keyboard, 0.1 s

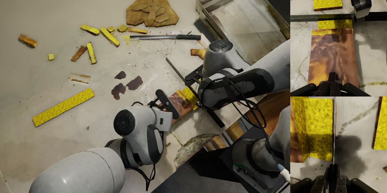R 268 906 244, 11 95 -29, 78 9 62, 17. L 82 885 207, 40 87 28, 56 1 -83, 1. Camera 943, 0 95 31, 100 0 0

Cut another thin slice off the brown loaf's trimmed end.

R> x17 L> x1
